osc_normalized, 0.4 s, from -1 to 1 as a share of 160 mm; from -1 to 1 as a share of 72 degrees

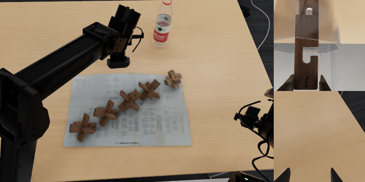R 203 -379 142, 67 -26 -70, -37 -93 0, 45. L 521 31 144, 76 3 -64, -3 100 0, 28. Camera -1 4 704, 46 -5 -88, -5 -100 3

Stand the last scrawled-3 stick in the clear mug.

[0.000, 0.000, 0.000, 0.000, 0.000, 0.000, -0.05, -0.008, 0.002, -0.063, 0.000, 0.000, 0.000, 1.00]
